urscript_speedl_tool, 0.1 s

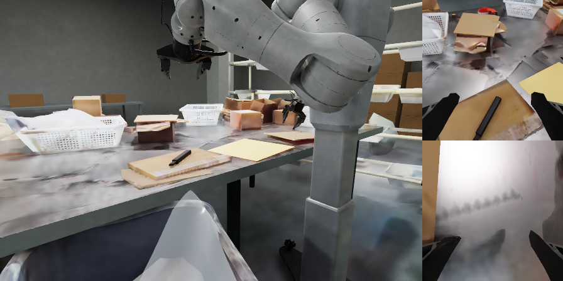R 477 231 1463, -25 91 32, -55 -41 73, 82. L -83 -36 736, -19 57 80, 97 -3 25, 82. Camera 266, 0 21 98, 100 2 0

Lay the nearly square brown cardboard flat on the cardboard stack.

speedl(in_tool([0.000, -0.002, 0.015, 0.00, 0.00, 0.00]), a=5) # right
rq_move(0) # right
speedl(in_tool([0.000, 0.000, 0.000, 0.00, 0.00, 0.00]), a=5) # left
rq_move(0) # left
